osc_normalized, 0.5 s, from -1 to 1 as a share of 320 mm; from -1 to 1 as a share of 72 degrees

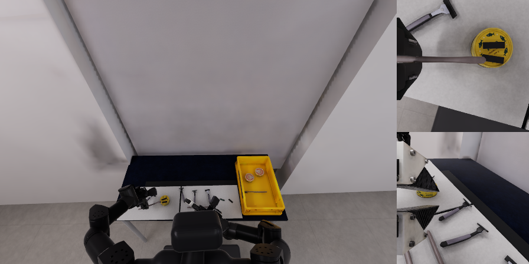R 472 92 110, 58 61 -54, -18 -55 -81, 27. L 455 389 60, 7 -14 -99, -95 -30 -2, 9. Camera -55 -47 1398, 69 4 -73, 2 -100 -4

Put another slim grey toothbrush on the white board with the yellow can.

[0.000, 0.000, 0.000, 0.000, 0.000, 0.000, 0.32, 0.001, 0.170, -0.028, 0.059, -0.075, -0.088, 1.00]
